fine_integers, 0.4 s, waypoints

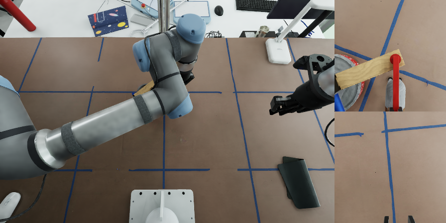R 395 -408 231, 0 0 -100, -11 -99 0, 30. L 553 -68 125, 1 4 -100, 34 -94 -3, 8. Camera 227 -15 696, 35 -1 -94, -1 -100 1
39545,-40821,23135,-31341,1720,-13,3036,55263,-6802,12504,-30568,-5357,-279,797

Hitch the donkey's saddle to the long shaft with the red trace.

39542,-40836,23143,-31339,1722,-13,3042,55448,-6729,12583,-30712,-5128,-235,5362
